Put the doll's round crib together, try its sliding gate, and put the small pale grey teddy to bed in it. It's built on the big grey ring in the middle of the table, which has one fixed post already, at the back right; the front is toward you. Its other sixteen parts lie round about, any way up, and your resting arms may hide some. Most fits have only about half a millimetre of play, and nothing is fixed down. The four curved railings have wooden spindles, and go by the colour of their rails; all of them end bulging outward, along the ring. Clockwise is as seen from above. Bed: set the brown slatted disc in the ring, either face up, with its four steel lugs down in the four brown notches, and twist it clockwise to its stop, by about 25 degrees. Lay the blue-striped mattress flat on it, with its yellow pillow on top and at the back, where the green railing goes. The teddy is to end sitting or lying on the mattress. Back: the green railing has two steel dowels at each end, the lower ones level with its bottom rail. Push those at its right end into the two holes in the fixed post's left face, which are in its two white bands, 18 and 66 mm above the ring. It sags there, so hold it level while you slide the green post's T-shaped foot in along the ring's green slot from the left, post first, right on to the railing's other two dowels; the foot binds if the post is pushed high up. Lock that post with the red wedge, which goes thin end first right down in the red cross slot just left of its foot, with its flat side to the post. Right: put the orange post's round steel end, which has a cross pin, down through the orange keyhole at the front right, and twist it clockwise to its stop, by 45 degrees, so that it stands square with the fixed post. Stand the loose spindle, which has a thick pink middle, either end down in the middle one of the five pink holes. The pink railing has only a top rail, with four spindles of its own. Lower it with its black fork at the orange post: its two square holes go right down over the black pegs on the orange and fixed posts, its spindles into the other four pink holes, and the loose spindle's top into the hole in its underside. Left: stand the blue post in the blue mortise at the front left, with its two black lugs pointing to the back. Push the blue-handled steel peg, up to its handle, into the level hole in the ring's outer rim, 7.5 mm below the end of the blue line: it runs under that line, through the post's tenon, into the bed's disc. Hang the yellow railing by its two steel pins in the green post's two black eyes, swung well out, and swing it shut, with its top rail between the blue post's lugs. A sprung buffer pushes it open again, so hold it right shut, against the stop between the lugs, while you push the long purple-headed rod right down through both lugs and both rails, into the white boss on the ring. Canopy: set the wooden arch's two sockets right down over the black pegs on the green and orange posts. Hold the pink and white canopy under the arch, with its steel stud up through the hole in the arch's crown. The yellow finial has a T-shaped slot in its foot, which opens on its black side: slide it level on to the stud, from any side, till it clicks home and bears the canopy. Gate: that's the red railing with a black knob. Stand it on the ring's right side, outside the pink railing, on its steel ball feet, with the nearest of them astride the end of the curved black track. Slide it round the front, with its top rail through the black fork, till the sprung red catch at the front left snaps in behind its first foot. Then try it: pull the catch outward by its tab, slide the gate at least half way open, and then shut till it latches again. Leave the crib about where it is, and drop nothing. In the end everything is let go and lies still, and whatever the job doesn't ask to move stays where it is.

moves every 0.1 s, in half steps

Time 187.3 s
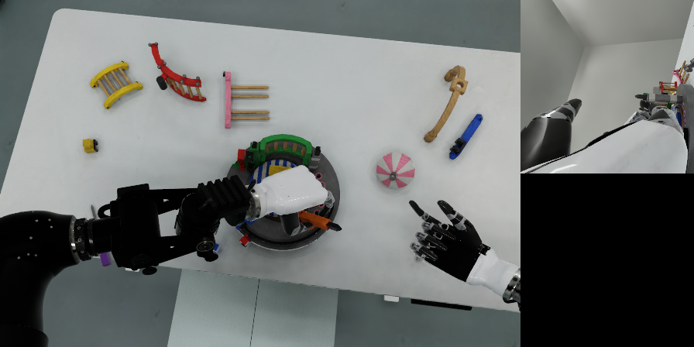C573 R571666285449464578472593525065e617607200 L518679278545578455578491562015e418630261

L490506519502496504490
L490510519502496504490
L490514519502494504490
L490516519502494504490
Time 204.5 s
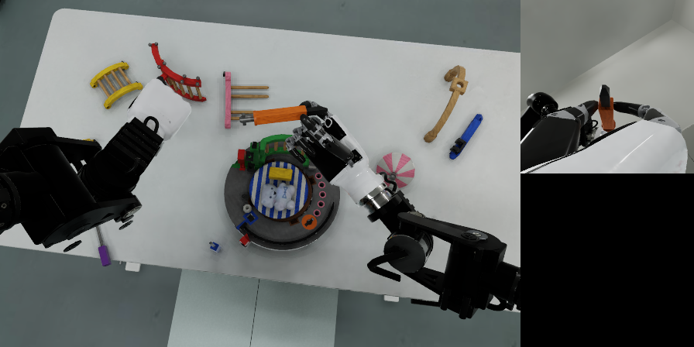C573 R515631312443423530487544589014e597621240 L454661314487599501545505589030e434562258

R506506481506496499490e509508487
R505504489e505506493
R504502496e504502496
hold
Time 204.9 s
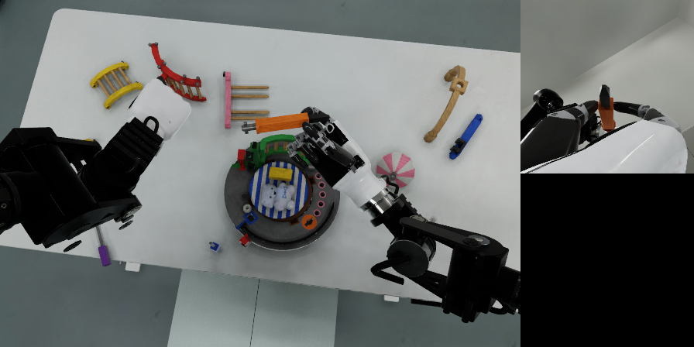C573 R516632310442423527486542590014e598622238 L454661314487599501545505589030e434562258

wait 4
R500498500e500500500
R497492494504498500490e502500498
R495482488510494499490e502500498
R490474483516492498490e504502496
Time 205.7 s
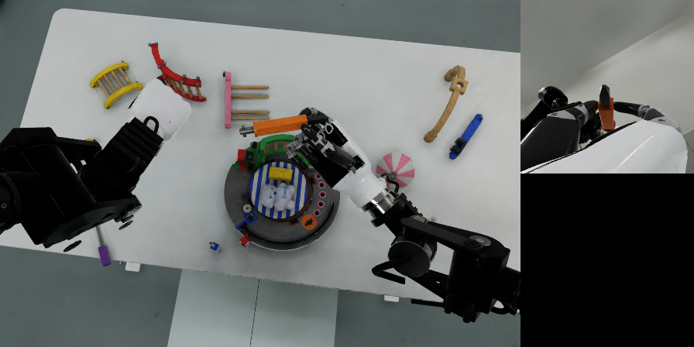C573 R515629308441422522484538591014e599622238 L454661314487599501545505589030e434562258

R488470477520490496490e504502496
R487468469522486494490e505500493
R487468465525484491490e507500491
R486470459529484489490e507502491
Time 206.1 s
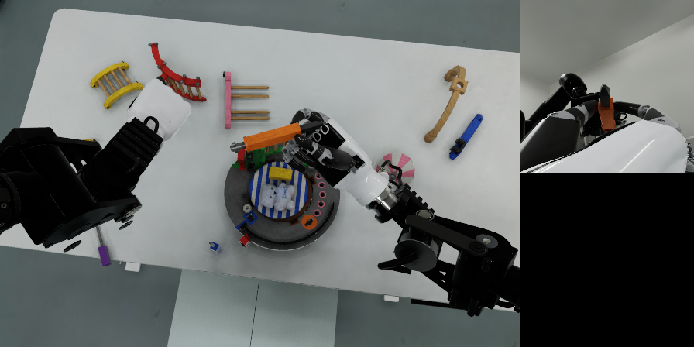C573 R512623302437423504476524594014e600622237 L454661314487599501545505589030e434562258

R483474453533482487490e507504491
R485480451533482485490e507502491
R487490449534482483490e507502489
R489500447536482478490e507502489
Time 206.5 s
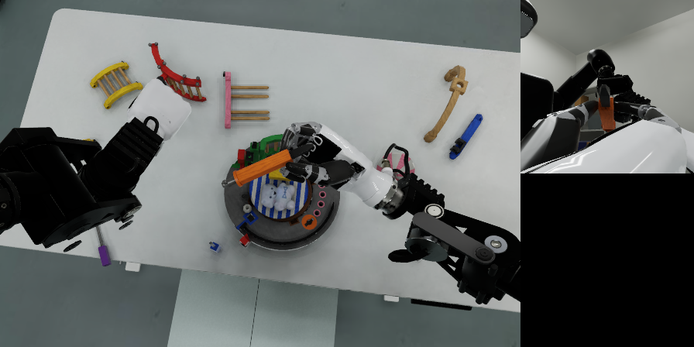C573 R507618289429435473463501593014e601623235 L454661314487599501545505589030e434562258

R491512449536482474490e509502489
R493524452535484472490e509502487
R498536458533484469490e509502487
R504546463533486467490e509502487
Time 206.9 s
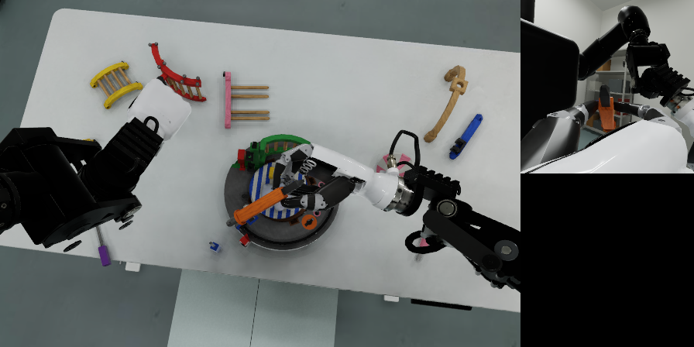C573 R505623278423462449450487585014e603623232 L454661314487599501545505589030e434562258

R511554471533488465490e509500487
R516562480529490463490e509500487
R523568490528494461490e509500487
R530572497526496459490e509500487
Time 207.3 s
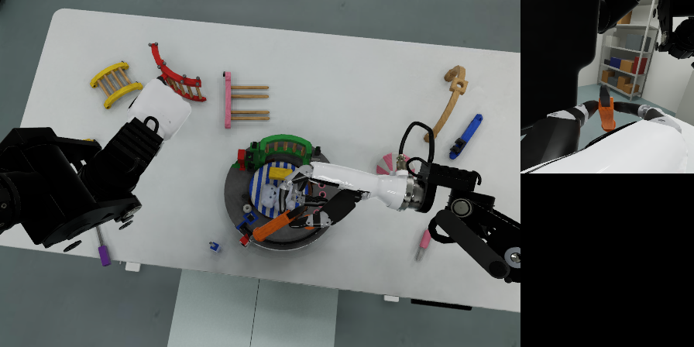C573 R508637273421496438439484578014e604623230 L454661314487599501545505589030e434562258

R537572504522496460490e507500489
R541570512520498462490e505500489
R544566518519500464490e505500489
R546560520517502466490e505500489
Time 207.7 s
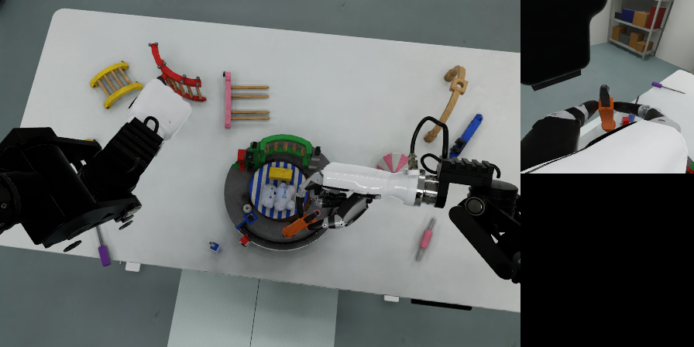C573 R516651275426527438434490575014e606623228 L454661314487599501545505589030e434562258

R546554522515504468490e505500489
R546548520511504471490e505500491
R542538518510504475490e503500494
R536530517508504481490e504500496
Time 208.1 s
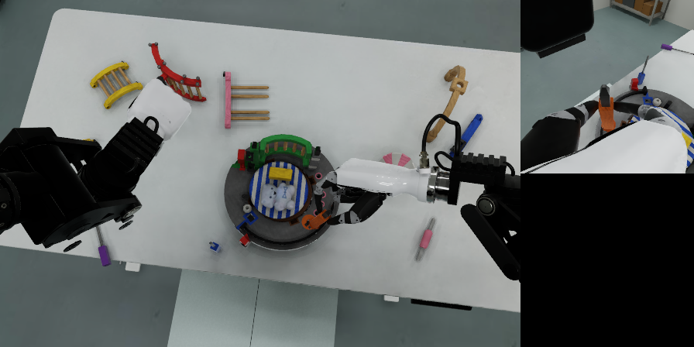C573 R524660278432547443434496575014e607623226 L454661314487599501545505589030e434562258

R527522513505502487490e502500498
R517512508501502492490e500500500
R504502504e500500500
hold
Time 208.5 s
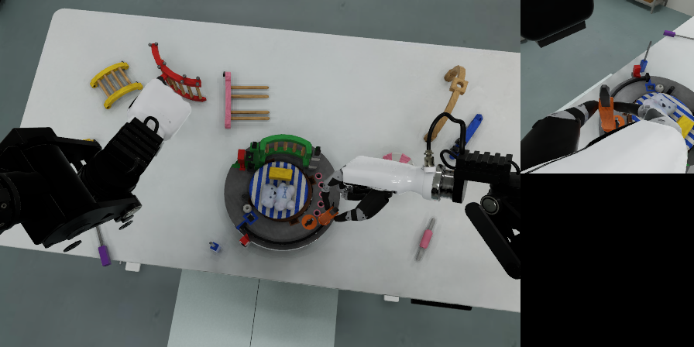C573 R526662280434551445435498576014e607623226 L454661314487599501545505589030e434562258

hold
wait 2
R496504500
R490504501500500498490
R486504501
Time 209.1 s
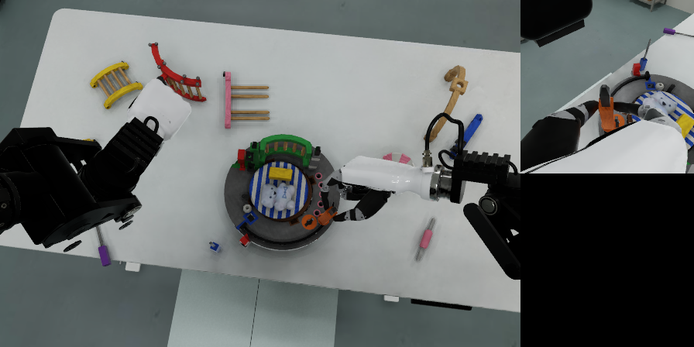C573 R526663280434551445435499576014e607624226 L454661314487599501545505589030e434562258

R484502500498498498490
R484502502
R484502502
R486504501500498498490
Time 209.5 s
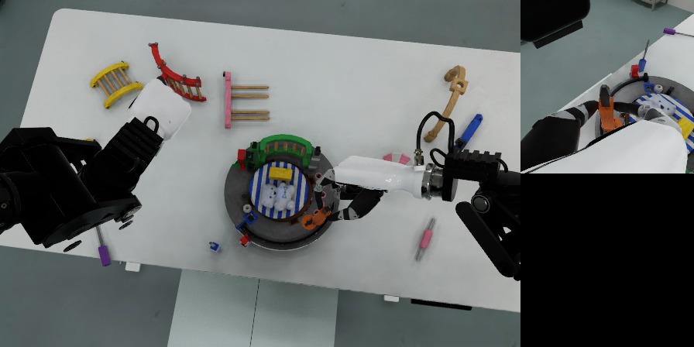C573 R523664280435552444435500576014e605624228 L454661314487599501545505589030e434562258

R484504502e495490515
R484504502498500498490e497488512
R488506501
R488508501500498498490
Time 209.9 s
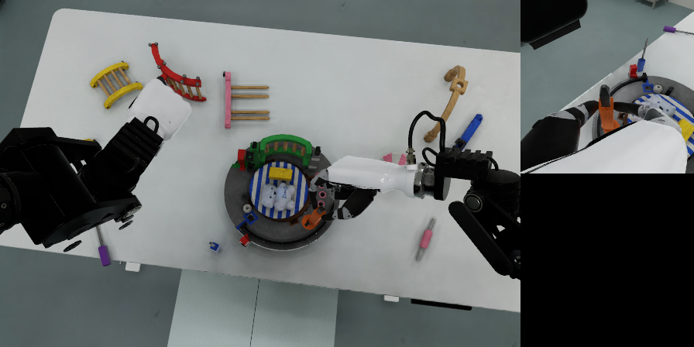C573 R521665280436552444435502576014e605623229 L454661314487599501545505589030e434562258

R488506499
R494508501
R498512500
R498512500
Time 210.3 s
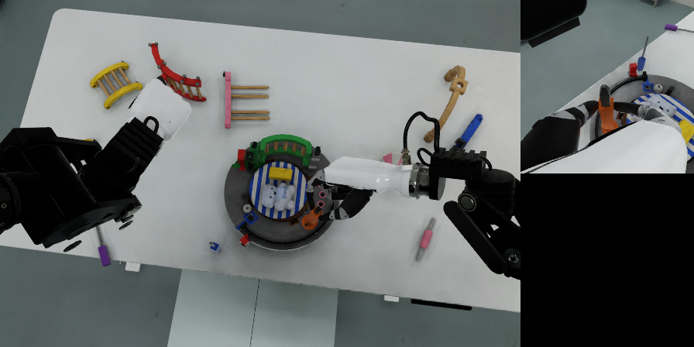C573 R520666281436552443435502576014e604624230 L454661314487599501545505589030e434562258

R496512498
R498514498
R498516498
R500516500
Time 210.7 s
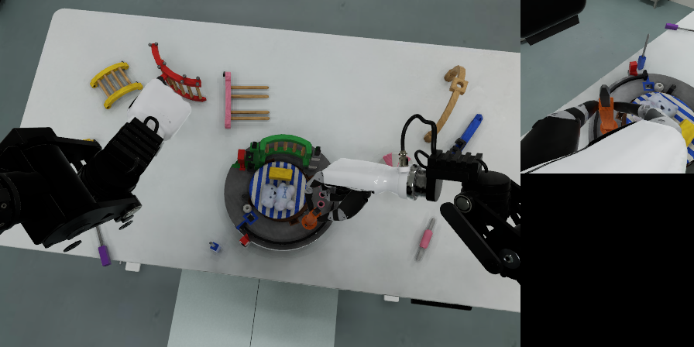C573 R520668281436552443435502576014e604625230 L454661314487599501545505589030e434562258

R500516500
R500518500
R500516498
R500514498
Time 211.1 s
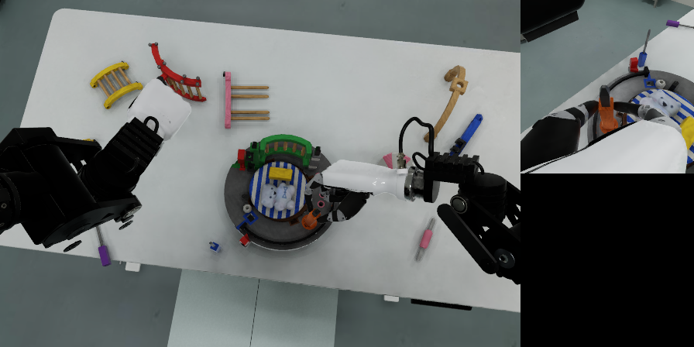C573 R520671281436552443435502576014e603626230 L454661314487599501545505589030e434562258

R500514498
R498512500
R498508500
R500506498
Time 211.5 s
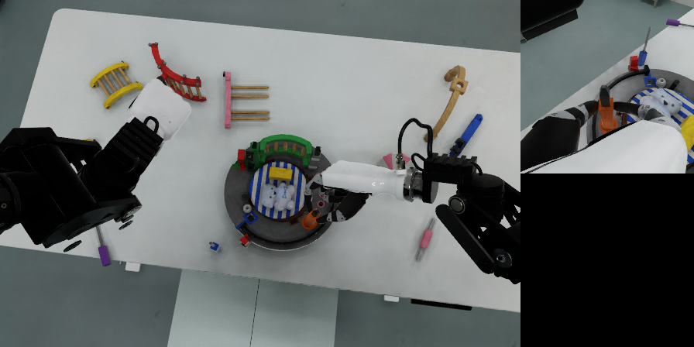C573 R520672281436552443435502576014e603626230 L454661314487599501545505589030e434562258

R500506498
R500506498
R500500500
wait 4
R500502500500508500490
R500504500500516500490
R502504498500526500490
R502502498500532500490
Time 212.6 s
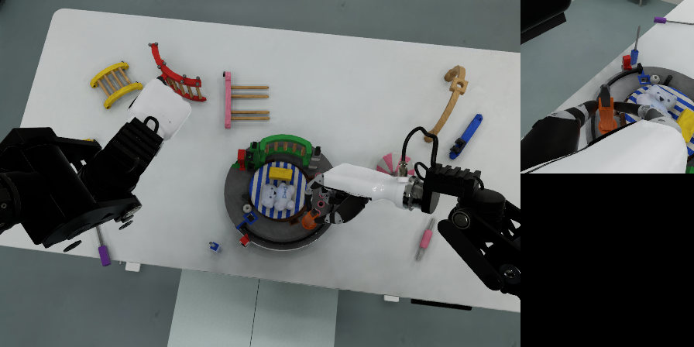C573 R519672281429552452445502584014e605627226 L454661314487599501545505589030e434562258

R500500500500500500490
R500500500500500500490
R498500504500508500490
hold
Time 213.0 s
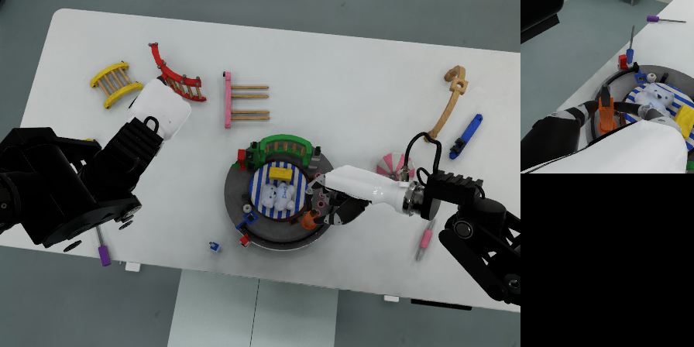C573 R519672281428552454448502585014e606628224 L454661314487599501545505589030e434562258

hold
hold
hold
R504500500500504500490
R508502497500506500490
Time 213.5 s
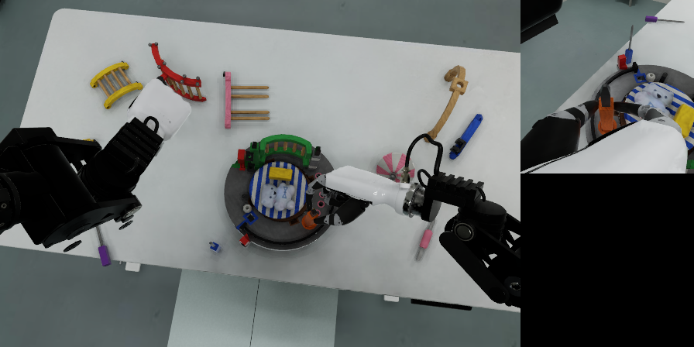C573 R519672281427552456449502586014e607628223 L454661314487599501545505589030e434562258

R508502497500510500490
R506502497498514498490
R504502498498516498490
R504502498500518500490
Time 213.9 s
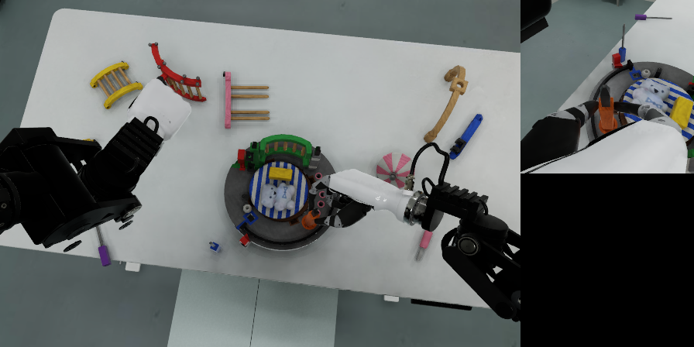C573 R520672281422552464458502591014e608628219 L454661314487599501545505589030e434562258

R504502496500520500490
R502502496500522498490
R502502496500520498490
R502502496498520500490
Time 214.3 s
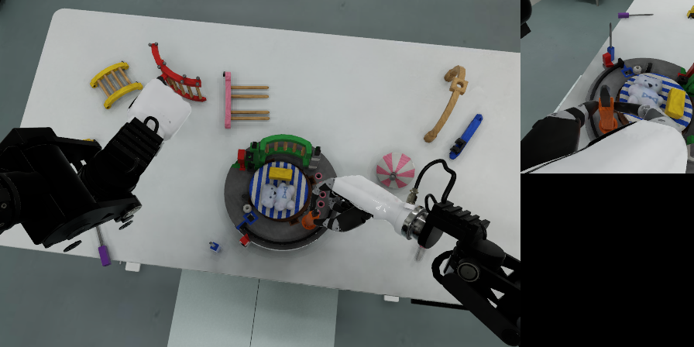C573 R520672281418552476473502596014e610628215 L454661314487599501545505589030e434562258

R504502498498522500490
R502502496500522500490
R502502496500520500490
R502502496498520500490
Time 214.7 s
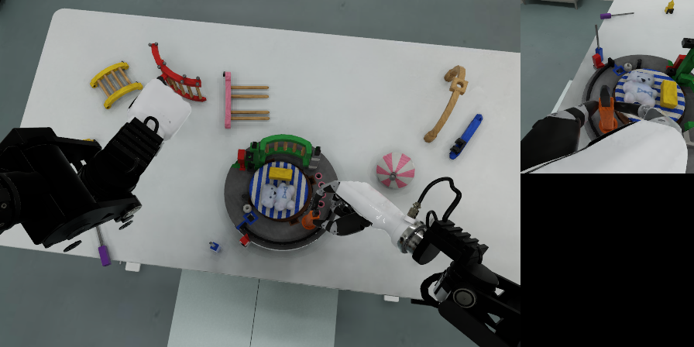C573 R520672281415552489488502599014e610630211 L454661314487599501545505589031e434562258

R502502496498520500490
R500502496500520500490
R500500500500500500490
R500500500500500500490
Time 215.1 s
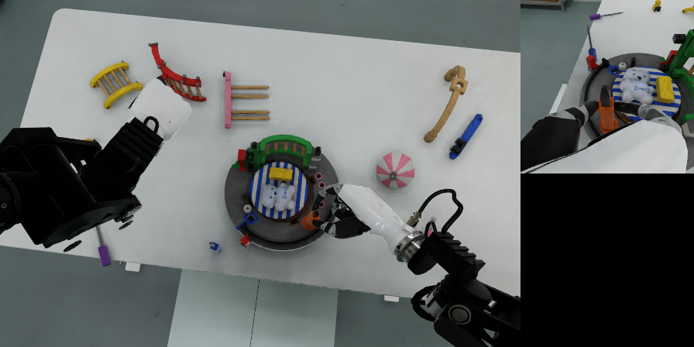C573 R520672281414552496496502600014e610631210 L454661314487599501545505589031e434562258

hold
hold
hold
hold
R498502500500504500490
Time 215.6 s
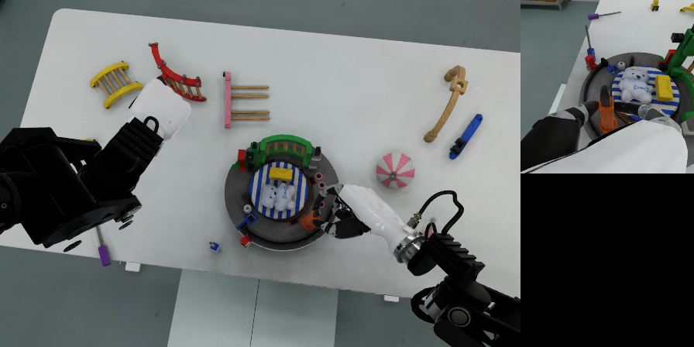C573 R520672281414552498498501600014e610631210 L454661314487599501545505589031e434562258

R496502502500508500490
R498502502500512500490
R498502500500514500490
R500502500500514500490
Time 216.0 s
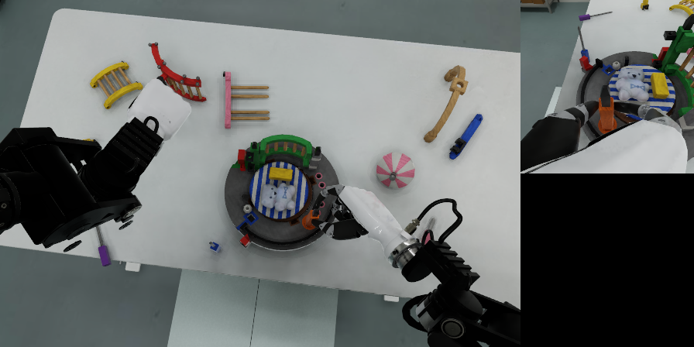C573 R520672282415552505506501600014e609633210 L454661314487599501545505589031e434562258

R500502500500514500490
R500502500498510500490e499498508
R500502498498508500490e501494512
hold
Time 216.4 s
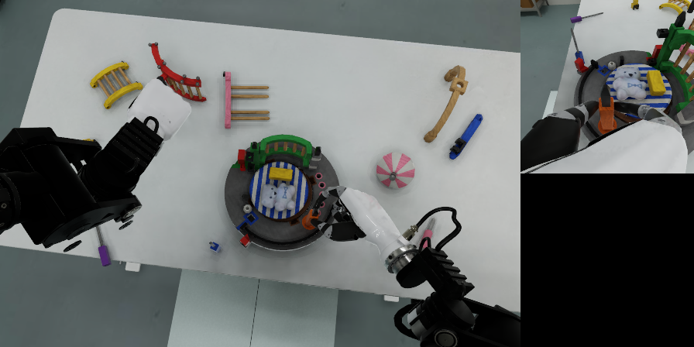C573 R520672282415552510513501599014e608633211 L454661314487599501545505589031e434562258

hold
hold
hold
R500502500500500500525
R500502500500500500525
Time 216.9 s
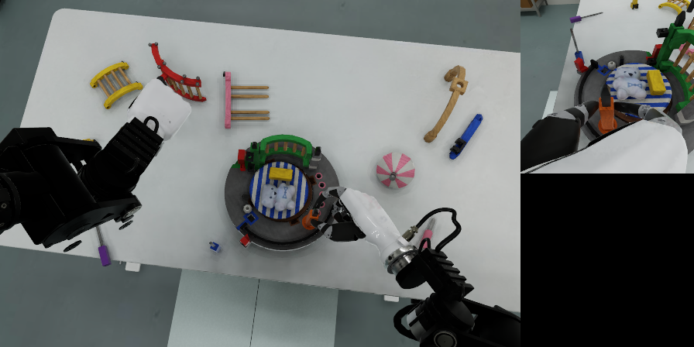C573 R520672282415552510513502599021e608633211 L454661314487599501545505589031e434562258

R500502500500500500517
R500498502500500500505
hold
hold
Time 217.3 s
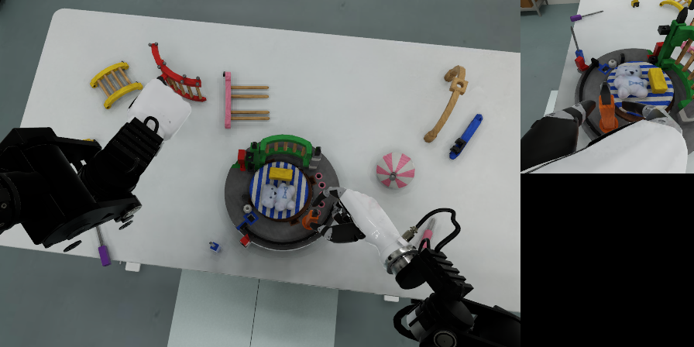C573 R520672282415552510513502599030e609633210 L454661314487599501545505589031e434562258

R498496502
R510484499
R520474498
R526470497502500500505
R524472498502500500505
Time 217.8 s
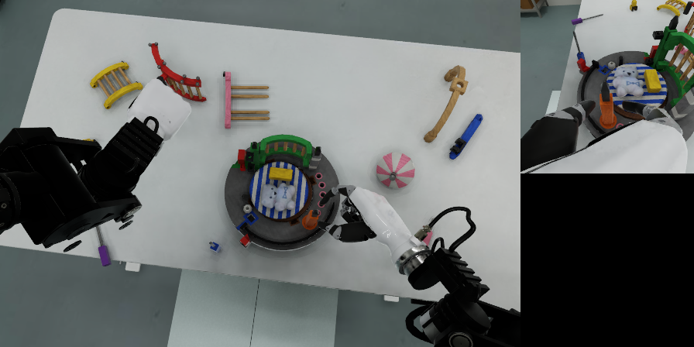C573 R524668281415552510513502599031e611629209 L454661314487599501545505589031e434562258

R514484499
R504494500e506484503
Re503488506
hold
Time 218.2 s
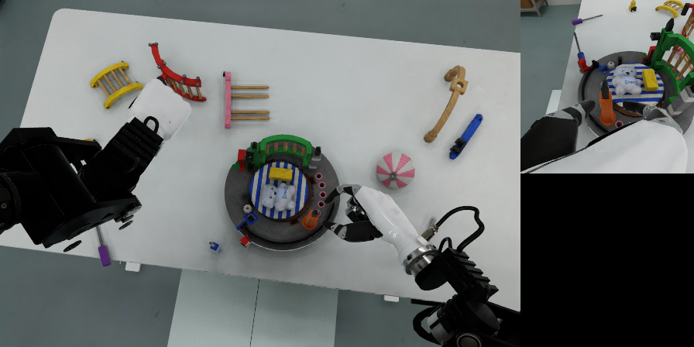C573 R525667281415552511513502599032e612626209 L454661314487599501545505589031e434562258

hold
R500500502502500500500e500498502
R505502510508496495500e503492506
R514504521517492488500e503482512
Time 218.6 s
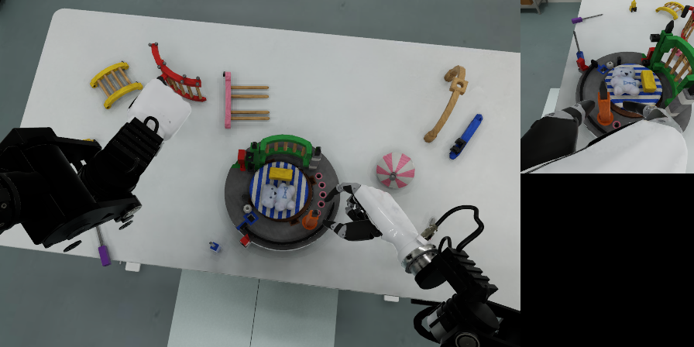C573 R525667282416553511511497599032e612625209 L454661314487599501545505589031e434562258

R521506532524490482500e504474518
R528508537530486475500e504468522
R532510539535478468500e504462522
R540514534536472462500e504454522
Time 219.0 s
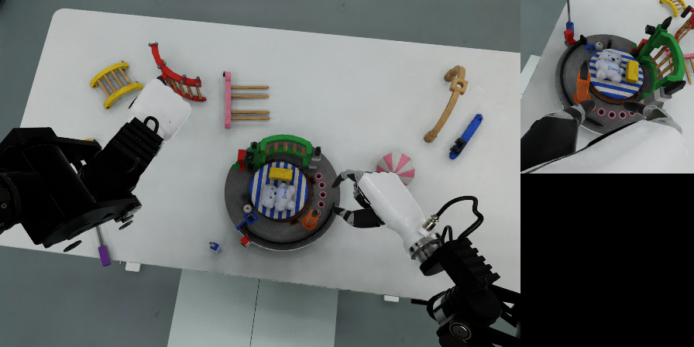C573 R530669288426566513494474596032e613618213 L454661314487599501545505589031e434562258

R547518528538468458500e504450518
R556524519536462454500e503446514
R565534506531458451500e503444510
R578540492527456447500e503444506
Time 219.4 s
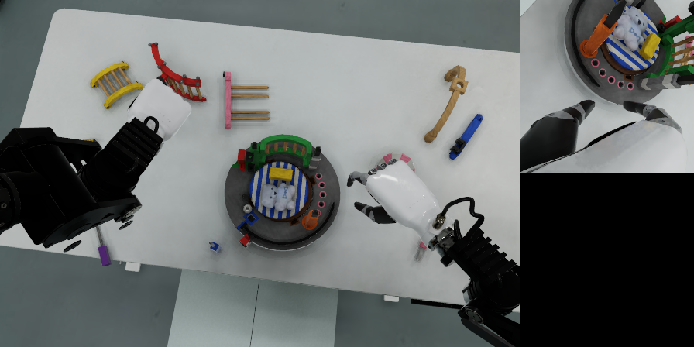C573 R540676288447584512456460581032e614608216 L454661314487599501545505589031e434562258

R590546479521454446500e502448500
R604548470513456446500e502450496
R611548463505460449500e499456492
R613544459501464452500e499462490
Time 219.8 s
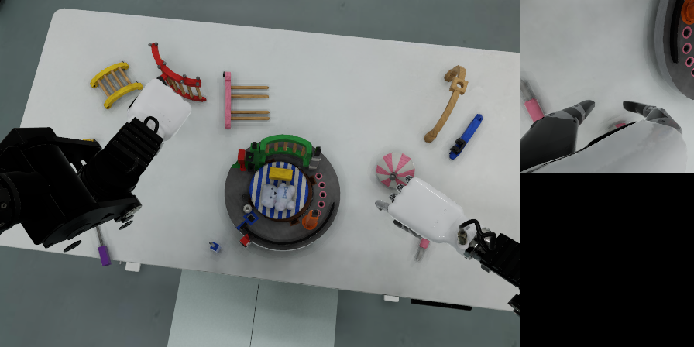C573 R560688280478597506421478558032e614599215 L454661314487599501545505589031e434562258

R608536457498470458500e499468490
R596528458495476466500e499474490
R575518468495484474500e499482492
R547508483496492484500e499488494
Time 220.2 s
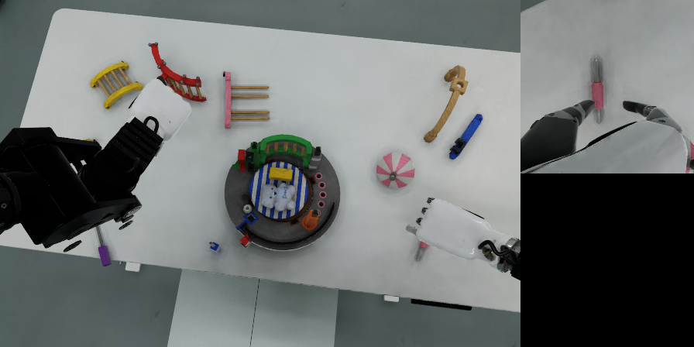C573 R577694272499600501411499545032e614595213 L454661314487599501545505589031e434562258

R520500494499496494500e500496498
R506500499
hold
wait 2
R502512502
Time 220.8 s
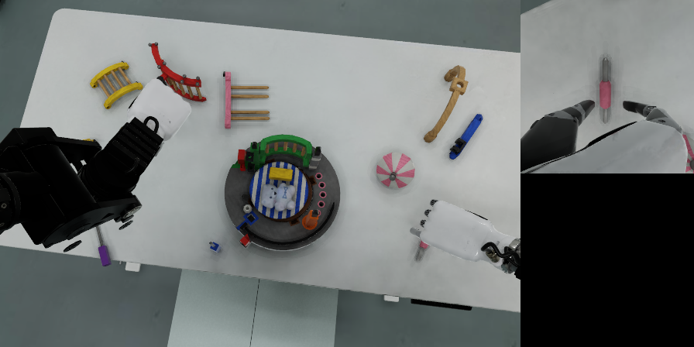C573 R579694271501600501410500544032e614594213 L454661314487599501545505589031e434562258

R502520502
R500524496
R500516496
R500514498498502500500
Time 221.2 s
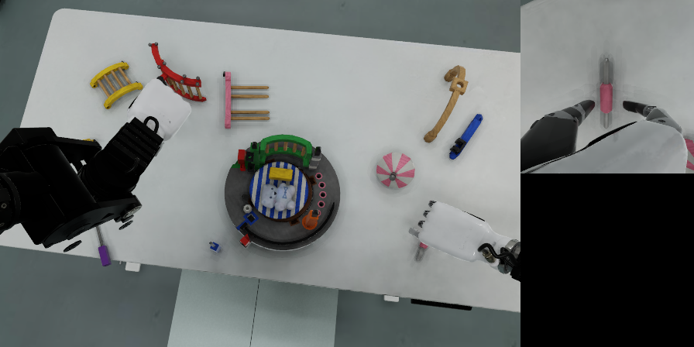C573 R579697271501600501410500544032e614596216 L454661314487599501545505589031e434562258

R498516500
R498518498
R498512498
R500510498
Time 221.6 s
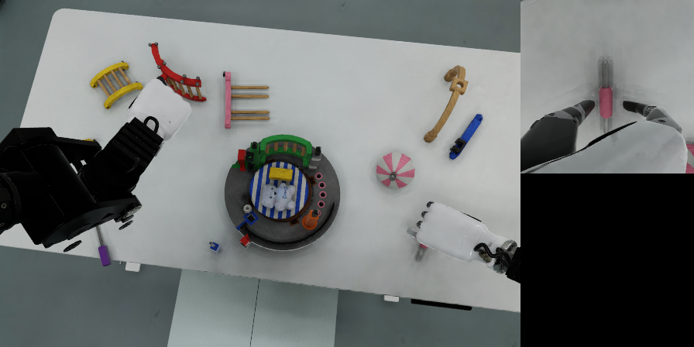C573 R579700272501600501411501545032e613597217 L454661314487599501545505589031e434562258

R500508498
R500506498500500500483
R498502498500500500483
R498502498500500500492
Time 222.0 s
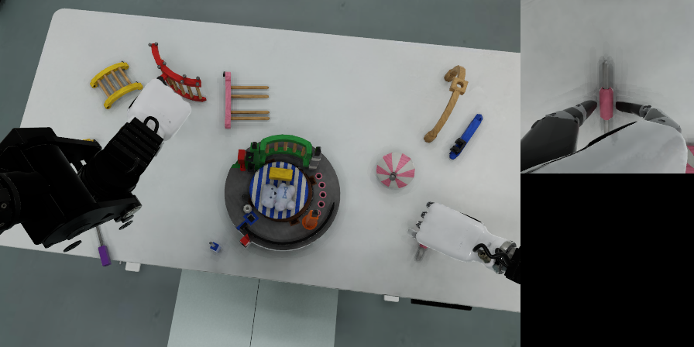C573 R579701272501600501411500545019e613598217 L454661314487599501545505589031e434562258

hold
hold
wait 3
R500502500
R500502500500500500481
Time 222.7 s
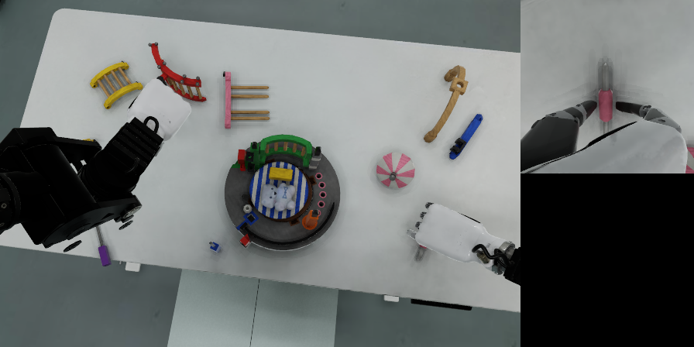C573 R579701271501600501411500545019e613598217 L454661314487599501545505589031e434562258

R500502500500500500481
R502500502500500500490
R502500502500500500490
R500500500500500500490e503506494
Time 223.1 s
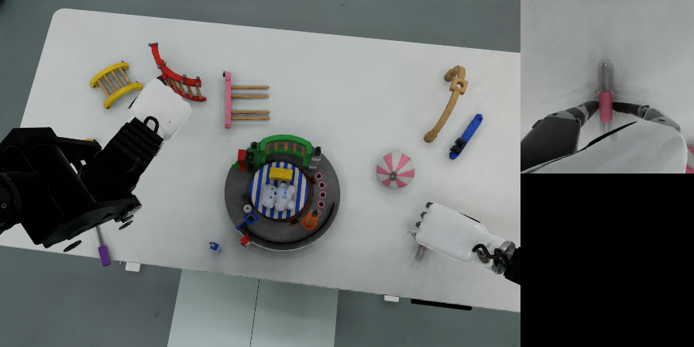C573 R579701271501600501411500545013e613598218 L454661314487599501545505589031e434562258

Re503506494
hold
hold
hold
R500472500498502504490
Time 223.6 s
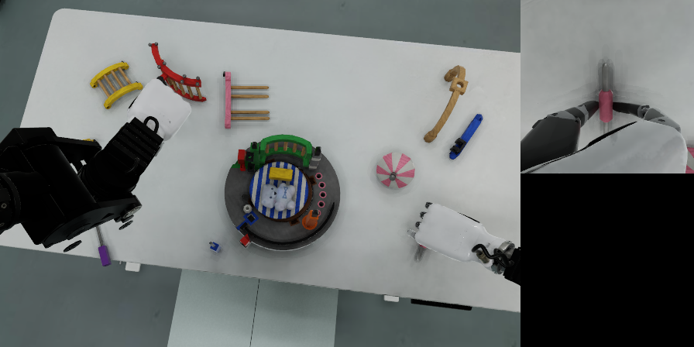C573 R579700271500600500411500545013e614598216 L454661314487599501545505589031e434562258

R498444500497504506490
R495424513496514517490
R491420515492520525490
R493422515490522525490
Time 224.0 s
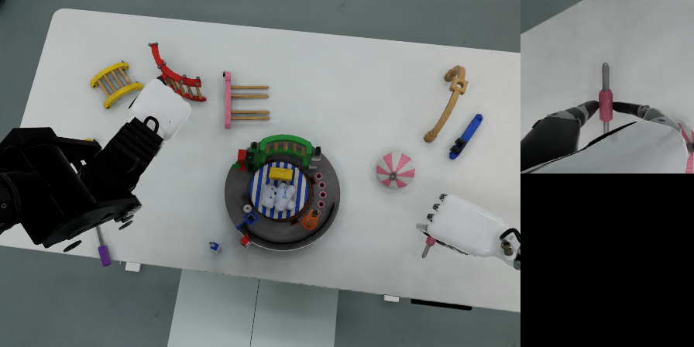C573 R577687271486599494416492554013e615593210 L454661314487599501545505589031e434562258

R493422515490520525490
R491420513491520527490
R493422513491522527490
R497452510497514514490
